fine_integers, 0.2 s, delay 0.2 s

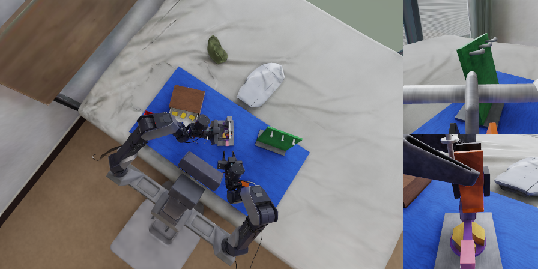R 336 -85 147, 67 44 -60, 55 -83 0, 39. L 415 -26 191, 52 -77 -37, -83 -56 0, 52. Camera 208 -14 1204, 13 9 -99, 55 -83 -1
33628,-8487,14731,-24889,-7493,-12430,3934,41452,-2634,19093,19711,-10468,13419,5158

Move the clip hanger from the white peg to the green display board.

36694,-6356,17918,-23321,-7075,-14502,5734,41803,-2483,19282,19688,-9588,12562,0
